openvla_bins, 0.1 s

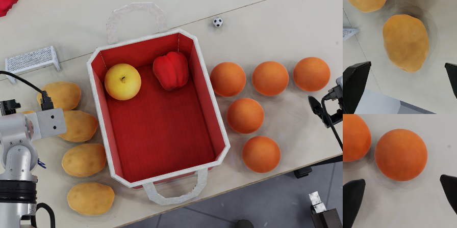R 332 -51 918, -31 -53 79, 89 -45 5, 82. L -307 31 875, -29 1 96, 19 98 5, 82. Camera 927, 0 -31 -95

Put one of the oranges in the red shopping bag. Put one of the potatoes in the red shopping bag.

128 127 129 128 128 128 255 128 128 129 128 128 128 255
